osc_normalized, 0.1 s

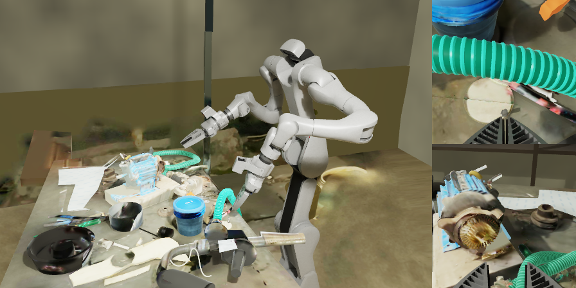R 476 -158 199, 88 4 -48, 4 -100 0, 35. L 400 306 82, 37 -26 -89, -42 -90 9, 2. Camera 959 1629 870, -32 -88 -34, -94 34 0

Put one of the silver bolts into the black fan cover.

[0.000, 0.000, 0.000, 0.000, 0.000, 0.000, 0.40, 0.010, -0.021, -0.059, 0.053, 0.016, -0.021, 0.54]
